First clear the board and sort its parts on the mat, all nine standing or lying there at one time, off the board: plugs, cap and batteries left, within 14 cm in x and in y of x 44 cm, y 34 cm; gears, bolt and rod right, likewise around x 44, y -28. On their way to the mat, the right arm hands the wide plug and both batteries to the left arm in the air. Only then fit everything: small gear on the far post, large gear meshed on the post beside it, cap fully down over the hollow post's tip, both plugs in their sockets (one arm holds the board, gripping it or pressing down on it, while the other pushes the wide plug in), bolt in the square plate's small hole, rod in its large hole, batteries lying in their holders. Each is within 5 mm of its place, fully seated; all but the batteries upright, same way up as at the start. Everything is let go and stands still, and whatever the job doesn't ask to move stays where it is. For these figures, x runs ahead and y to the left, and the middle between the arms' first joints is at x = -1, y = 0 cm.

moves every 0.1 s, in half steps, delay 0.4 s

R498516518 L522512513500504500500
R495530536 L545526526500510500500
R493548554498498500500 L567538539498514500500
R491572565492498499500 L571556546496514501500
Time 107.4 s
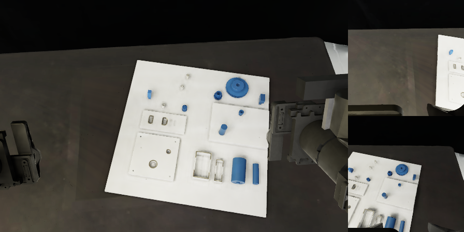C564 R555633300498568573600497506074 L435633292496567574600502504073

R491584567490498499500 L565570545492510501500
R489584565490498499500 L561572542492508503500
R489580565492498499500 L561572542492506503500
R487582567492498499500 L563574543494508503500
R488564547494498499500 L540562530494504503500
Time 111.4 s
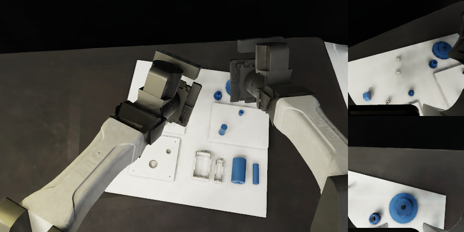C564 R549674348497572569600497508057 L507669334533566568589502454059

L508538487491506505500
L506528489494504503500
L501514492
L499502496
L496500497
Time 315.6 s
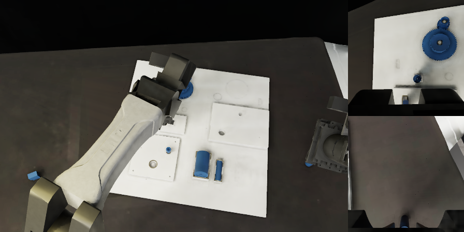C564 R588678302516588544595497470035 L491678331488585551595524482006

L499490504
L500492502
L502492502
L502492502
L500492502
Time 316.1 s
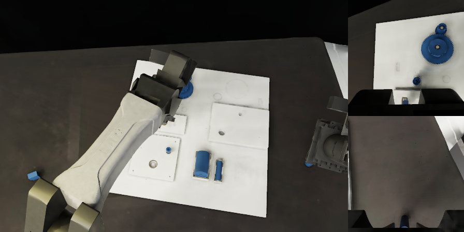C564 R588678302516588544595497470035 L492677332489585552596523482006

L500496500
hold
hold
hold
hold
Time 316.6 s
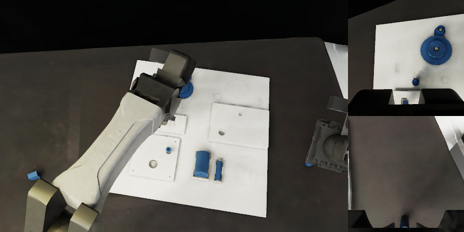C564 R588678302516588544595497470035 L492676332490585552596522482006

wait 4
L496500497
L494502497
L493504495
L493506493
L491506495
L494500501
L495494505506502497494
L495490509509502495494
L496490512511502495494
L498490516511500495494
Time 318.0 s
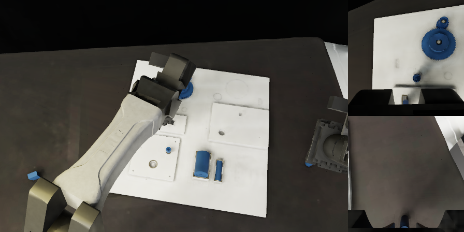C564 R588678302516588544595497470035 L491679329488586549595524482006

L500490518511500495494
L500488518509500495494
L500490518509500495494
L500490518509500495494
L498490516508500497494
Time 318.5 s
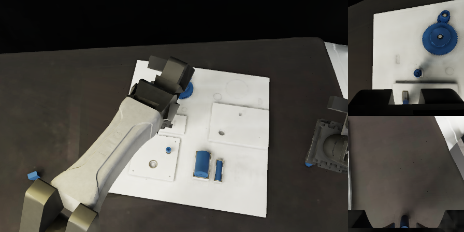C564 R588678302516588544595497470035 L491680328488586549595524481006

L499490510506500497494
L501494506
hold
hold
L500504498
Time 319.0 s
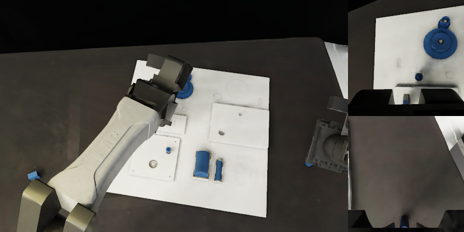C564 R588678302516588544595497470035 L490678330490585552596522482006

L501504496
L500504498
L500504498
L500504498
L500504498
L498504498
L500504498
L498508498
L498510498
L498514498
L498516498
L498518498
L500516502
L502514502
L501510504
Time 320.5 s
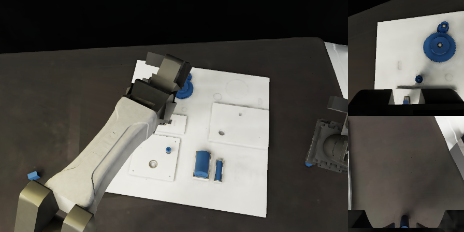C564 R588678302516588544595497470035 L491678331491584553596522482006

L499510504
L500510502
L500510502
L500510502
L500508502
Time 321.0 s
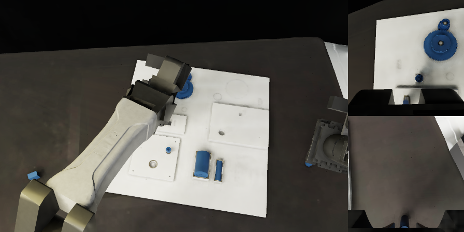C564 R588678302516588544595497470035 L490679330490584553596522482006

L500506502
L498506500
L498506498
L498506498
L498504498
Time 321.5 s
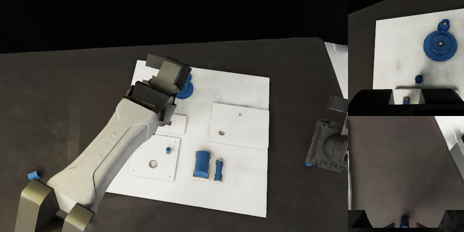C564 R588678302516588544595497470035 L491679331491584554596522482006

L498504498
L498504498
L498504500
L498504498
L498504498
L498504500
hold
L498504500
L498504498
L502504498
L504504499
L506504501
L508504501
L510502501
L512502502
L512504502
L514504502
L512506500
L512508500
L512508500
L510506499
L510506499
L512504498
L512504498
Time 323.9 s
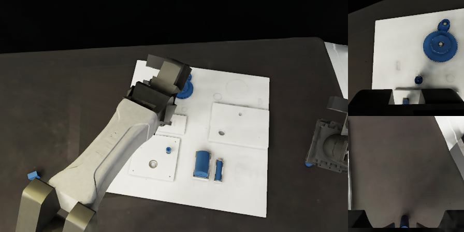C564 R588678302516588544595497470035 L491680331491584554596522482006

L510504499
L508504501
L506500501
L506500501
L506498501
L506498501
L506498501
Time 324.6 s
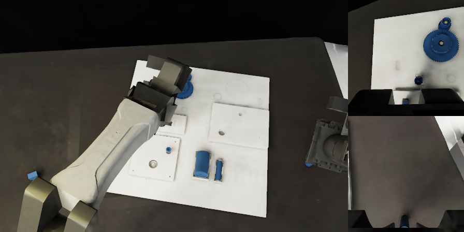C564 R588678302516588544595497470035 L491681331490584553596522482006

L504500501
L504498501
L504498501
L504498501
L504500501
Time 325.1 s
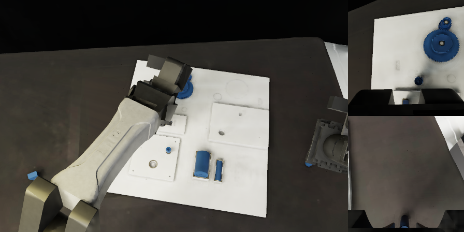C564 R588678302516588544595497470035 L491681331490584553596522483006

L504500501501502496494
L502502500499502490494
L502504500500502486494
L500504500500500482494
L498506500499502478494
L500508500498502473494
L502508498496502471494
L502508498496502471494
L503508496496502471494
L503506496498502471494
L503504496497502475494
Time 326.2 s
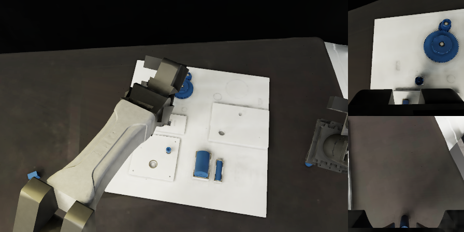C564 R588678302516588544595497470035 L491681331494584553597517483006

L503500496496504481494
L503500496498504486494
L503500496498504488494
L503500496498502488494
L503500496497502490494
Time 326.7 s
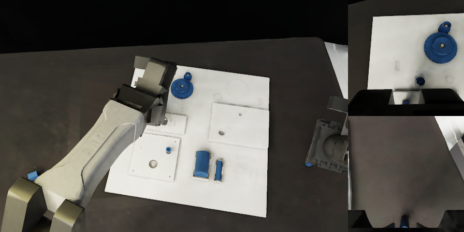C564 R588678302516588544595497470035 L491682331502585553598508483007

L501500496497502490494
L501500496499502490494
L503502496499504490494
L503500496499502492494
L503500496499502494494
L503500496
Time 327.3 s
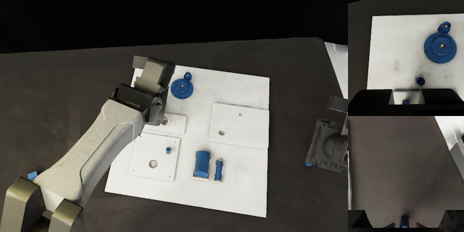C564 R588678302516588544595497470035 L491682331503585552598506483007

hold
hold
hold
hold
hold
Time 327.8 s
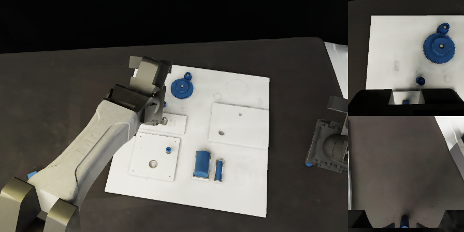C564 R588678302516588544595497470035 L491681331507585552598502483007

L500498500
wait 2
L500496500498500502515
L500494500498500502515
R500500500500500502472 L500490500500500500514
R500500502500498500472 L496486501
R500482502500498500485 L494466501
R498462502 L492446503
R476432501500492500500 L482416498501490506500
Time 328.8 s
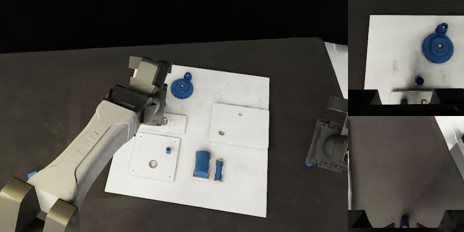C564 R588678302516588544595497470023 L491681331509585552598500483022

R455404506502486500500 L474388495501482506500
R428416507502478500490 L461404487501472506518
R411446500498474500490 L449426477501466508518
R407480489492474501490 L435444471500460512509
R435494485490484501490 L443456476502468512500
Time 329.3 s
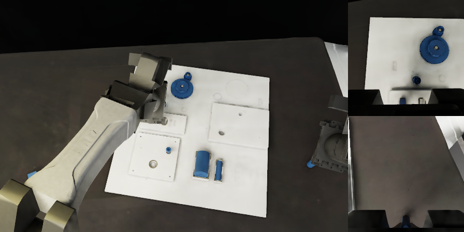C564 R586674301515589543596497472013 L492677331510585551599499484022

R441490490494486499490 L439466476502466514500
R436486495496484499490 L434472477502464514500
R424482498498480498490 L429472476502460514500
R439482502500486498490 L436468483504466513500
R441480504502486498490 L431464485504464513500
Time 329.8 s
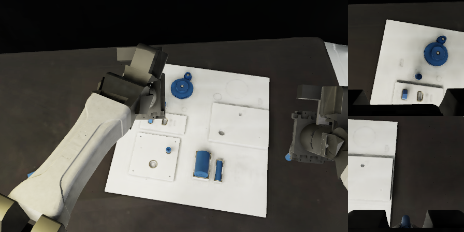C564 R570666302507589545599497490013 L490670329504586551600496499039

R439478506502486498490 L429464484506462513500
R425476506500482498490 L424466480504458513500
R439480506502486500490 L432468483504466515500
R439486506500486500490 L431468485504466515500
R435494501496486497490 L432470483504464515500
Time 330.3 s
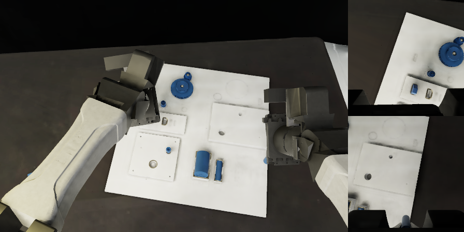C564 R556666300501590543600497504013 L485671326495587550599497516039

R421492504496482497490 L427470476504458515500
R435498505496486497490 L432466481504466515500
R437504504492486497490 L432466481504466515500
R437508502490486497490 L430466479504464513500
R423504504490482497490 L425468474504460513500
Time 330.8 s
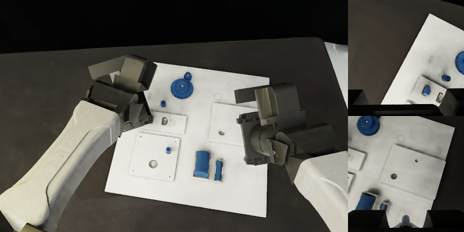C564 R540662300494589544598497520013 L478671324484587547594498535039

R437504502492486497490 L432468477504468515500
R436504499494486497490 L434468479504466515500
R434506499492484497490 L434468479504464515500
R419506501492480497490 L429470474502460514500
R435508501492484497490 L432468477502468514500
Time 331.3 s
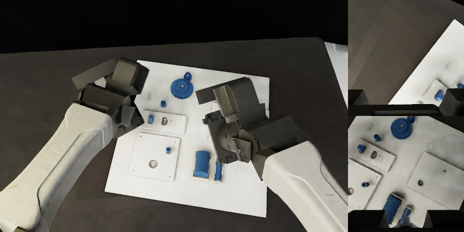C564 R525661301488590542594497534013 L472672321475587543585499552039

R436508497492484497490 L430468477502468514500
R434508497493482495490 L431468475502466514500
R417508499493478495490 L429468472502462514500
R434510497492482497490 L437468475502468514500
R434516493492480497490 L433468473502466516500
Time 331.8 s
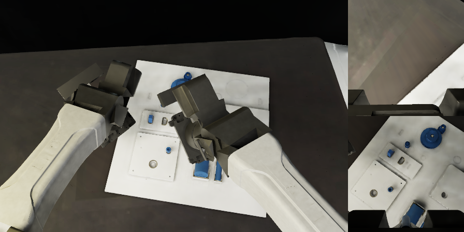C564 R512659300483591539589497545013 L467672319468587537575499566039

R434520495491478495490 L430468468502462516500
R430520499491478495490 L430468468502462516500
R438536496493480495490 L420470465502456516500
R455552488490482497490 L414470462502450516500
R477560493490488497490 L411470458502444516500
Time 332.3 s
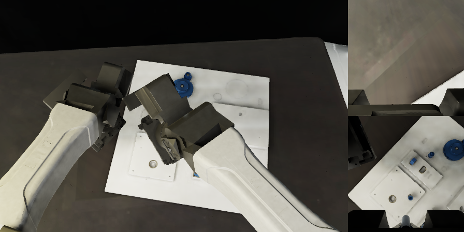C564 R499659301480591536584496555013 L461673316461587530561500579039

R486566498492492497490 L409470456502442516500
R490570503494496499490 L409470454502442516500
R490572503 L412470452500442514500
R487558506 L413470454500442514500
R485544508 L415470454500442514500
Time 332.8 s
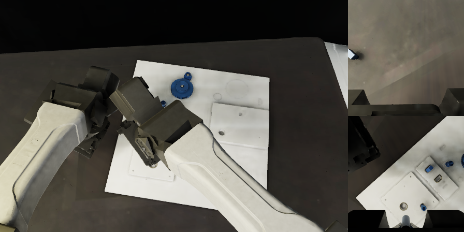C564 R491662300479592533579496562013 L451674313454587518538501592039

R485532508 L418472453500444514500
R487530506 L422474451498446514500
R489532505 L437474459498460514500
R492530501 L445474462498464512500
R496520499 L450476465496468512500
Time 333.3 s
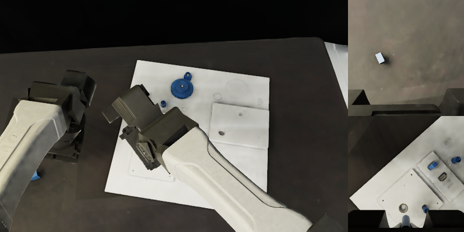C564 R491668299479593532578496562013 L438674307450587498499501600039

R498508500 L452476465497470510500
L456478468495476509500
L463484473495482507500
L471490474495488507500
L475494476495490505500
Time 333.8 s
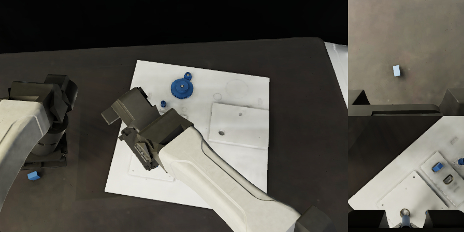C564 R490672300479593530578498563013 L429674302450585486474500597039

L475498476495490505500
L474498482497492506500
L478494487497494506500
L481490491
L482486496
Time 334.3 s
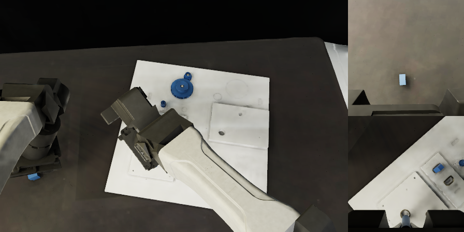C564 R490672300478593530578498563013 L426675300450585481466501594039

L482486496
L482486496
L482486496
L484486496
L488486496
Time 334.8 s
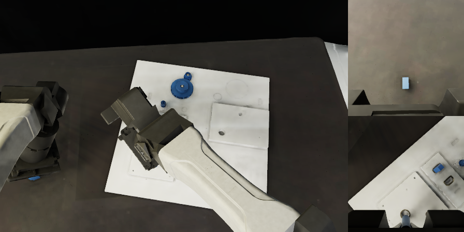C564 R490672300478593530578498563013 L425676298451584479462501593039

L490486497
L492488497
L494488501
L494488503
L496490503
L497492506
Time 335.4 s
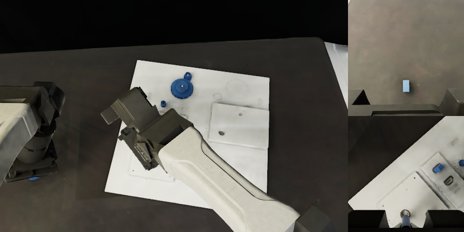C564 R490672300478593530578498563013 L424676297450584477461502592039

L499494504
L501496504
hold
hold
hold
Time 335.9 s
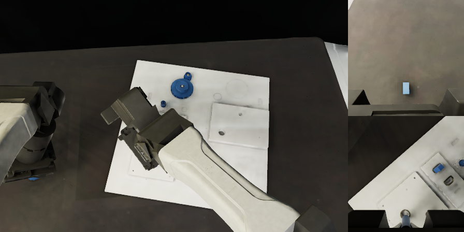C564 R490672300478593530578498563013 L423675297449583477462502592039

hold
R500502498 L483500494500502498500
R500506498 L466500485500504498500
R500510498 L454508480500506500500
R500514498 L455522478500506500500
R500512500 L473530490500508500500
R497512504 L490540503502506500500
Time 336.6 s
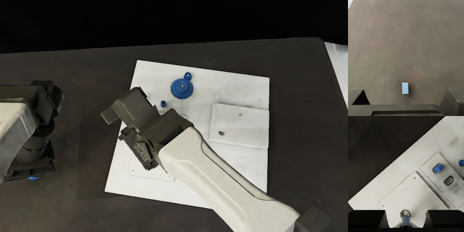C564 R490672300478593530578498563013 L421674297449583478463501593039

R495512505 L499544510504506501500
R495512505 L501540508
R493512507 L501538506
R491510509 L503536506
R490512511 L503538504
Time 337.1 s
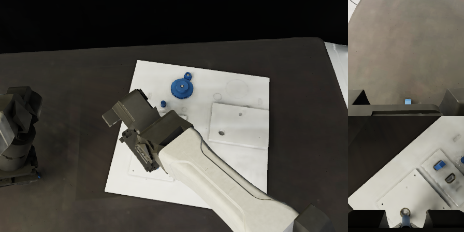C564 R491674299479593529578498563013 L415675293449583478465503593039

R490514511 L506542503
R490514511 L506538501
R490516511 L506536501
R493518509507500505490 L504532499
R493520509511500508490 L504532499
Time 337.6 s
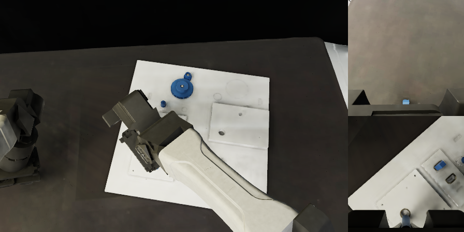C564 R490674299479593529578498563013 L415677294449583480465501594039

R495520505515500512490 L504532499
R496522503517500512490 L504532499
R495520505513500510490 L504528499
R493516507507500505490 L502522500
R493518507 L502518500
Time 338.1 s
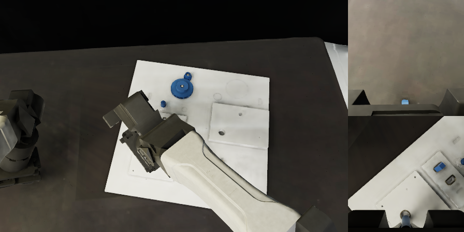C564 R490674299476591533578498563013 L415678294449584481465500594039

R493518505 L502512498
R495518505 L502506498
R496518503
R496518503
R498516502
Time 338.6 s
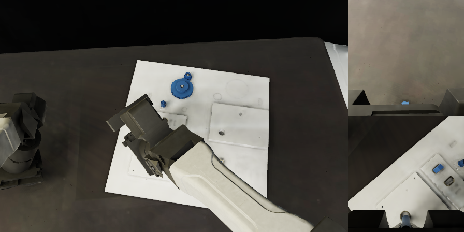C564 R490674300472589537578498563013 L415681294449583480465501594039

R498516500
R500516498
R503516496
R503510496
R503502496
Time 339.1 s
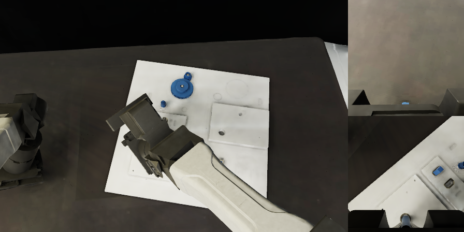C564 R489674300471588538578498563013 L415682294449583480465501594039

R502502498
R502502498
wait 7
R502500498
R500498500
hold
R502496500
R502494500500500500515
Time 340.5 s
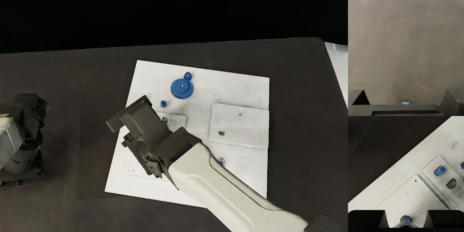C564 R489676300471588538578498563013 L415682294449583480465501594039

R502494500500500500515
R500490500500500500514 L500500500500500500466
R497478504 L500500500500500500466
R493448509507500505500 L502480500500500500480
R490426513509500507500 L504458503500502500500
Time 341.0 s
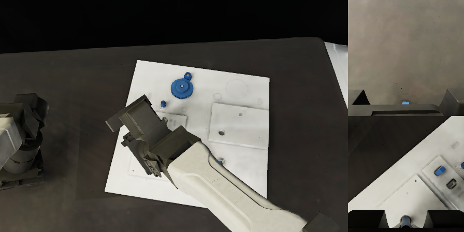C564 R490677300473589536578498563030 L415682294449583480465501594039

R490398517511500508500 L521450511500514502500
R494378517511502510500 L536446519498528502500
R498382514511502510500 L540452515496532501491
R530400518507510507500 L541460514494536501491
R562418522505516505500 L539466513494538501491
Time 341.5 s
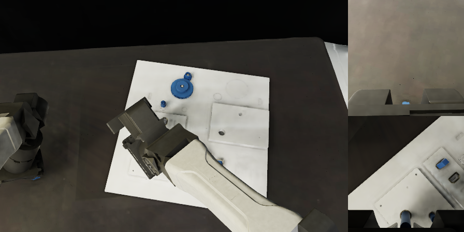C564 R490675299475591533577498563026 L416680295448583480466501594009

R575424528505520505500 L536470515496536503491
R587430542509526507500 L538472519496538503491
R587432546513526510500 L539472525498540502491
R583438545515526512500 L538474529498540502491
R585448542513526510500 L538478529498540502491
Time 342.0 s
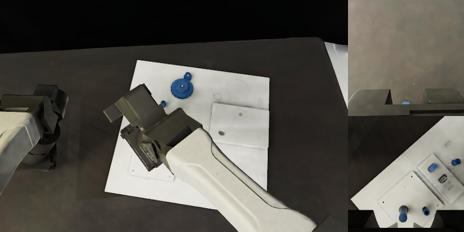C564 R495668300479593531580498560026 L426677299444582490487503599009

R588460538511526508500 L540480534500540502491
R588466536511526508500 L542482536500540502491
R588468536511526508481 L543484540502540502491
R588466538513526508481 L545486542502542502491
R585464544513524506491 L545486542502542500491
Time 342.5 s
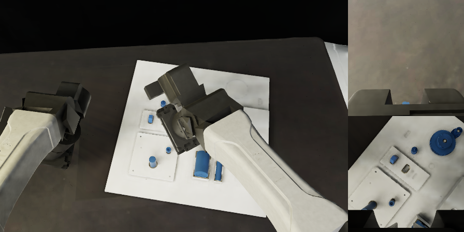C564 R512667308485593533589498546026 L435674301441581500510508599009

R583466543513524506507 L545486542502542500491
R583470543513524506500 L545484544502540500491
R585474546512524504500 L545484544502540502491
R584484548512524504500 L548484545502544502491
R584492552510524501500 L552484545500546502491
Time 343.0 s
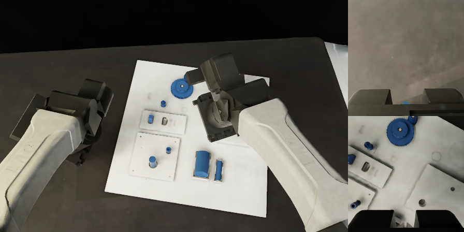C564 R529669314492594533595498530003 L444674305442581512533510594009

R570492548510520501500 L547484541502542500491
R549500543514514502500 L552484545502546500491
R532508535516508502500 L558484546500550502491
R516514532518504502500 L570482552500556502491
R512526530516504502500 L575484555500560500491
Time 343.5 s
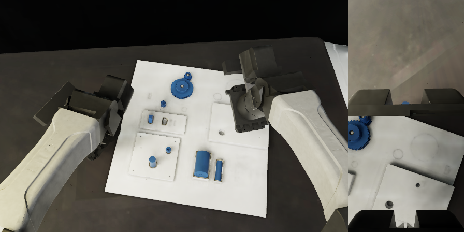C564 R546672319498595531599498514003 L454673310445580524555513582009

R512516528516504502500 L576484551498560500491
R512500530516504502500 L576484551496560497491
R512484532518504502500 L580484549496562497491
R512478534520504503500 L584486548494564497491
R512478532518504502500 L587486544494564497491
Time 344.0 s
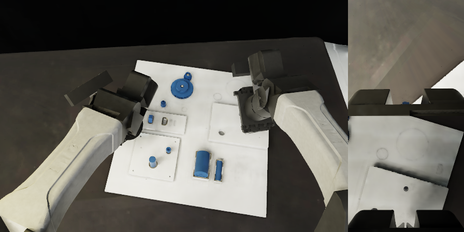C564 R548679319499596530599498512003 L466672316452579538577517561009

R512480530518504502500 L587486546495564495491
R511480526516502502500 L585486544495564495491
R506482517512502502500 L585486542495566495491
R501480510508500501500 L585488542495564495491
R497480506506498501500 L580488537494562497491
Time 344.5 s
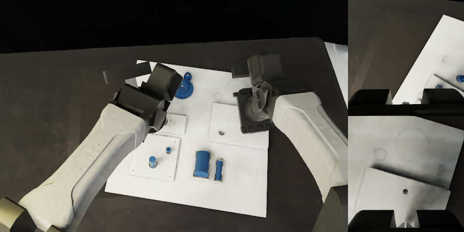C564 R549679321499595532599498511003 L480671322465580549593521531009

R498480502 L565490529494550497491
R498482502 L548502519494540497491
R498486500 L535512511494532497491
R498494500 L529518508494526497491
R498500498 L529516512497522494491
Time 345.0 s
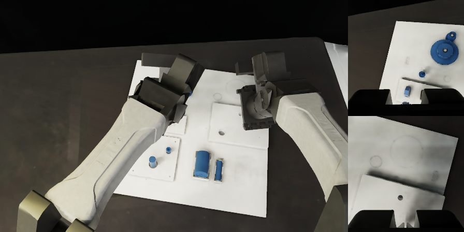C564 R550679323499593535599498510003 L493670328481581555597522501009

R496502497 L527516512499518494491
R498502498 L525512511501514492491
R498502498 L523512509501510492491
R498502498 L519520507501510492491
R498502498 L516522502499510494491
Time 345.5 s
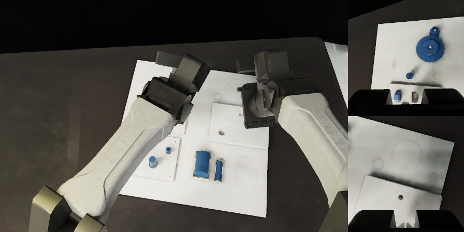C564 R550677323499593537599497510003 L497674329487583554596524487009

L514520500497510496491
L516506502499508494491
L518500504501508492491
L518502504501508492491
L516502504499508494491
